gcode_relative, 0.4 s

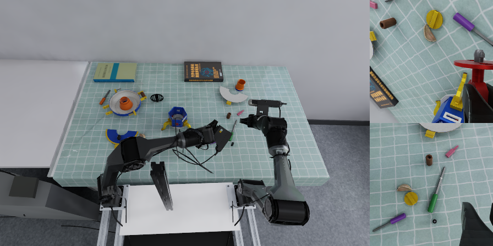R 264 -322 246, 60 -7 -80, -9 -100 1, 21. L 239 -126 164, 50 -14 -85, -66 58 -48, 10. Camera -194 -8 968, 52 -2 -85, -1 -100 2

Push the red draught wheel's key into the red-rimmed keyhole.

T1 G91 G1 X0.0 Y0.0 Z0.0 A0.0 B0.0 C0.0 S21.3
T2 G91 G1 X6.1 Y16.0 Z9.6 A-4.5 B4.0 C11.4 S0.0
